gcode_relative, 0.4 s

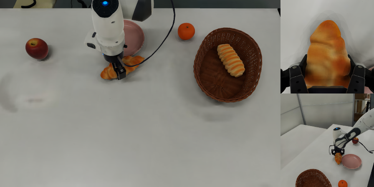R 562 17 7, 0 0 -100, -85 -53 0, 66. Camera 997 120 751, -42 0 -91, -6 100 3

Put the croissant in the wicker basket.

G91 G1 X-0.4 Y-0.1 Z29.4 A0.0 B0.0 C0.0 S25.6
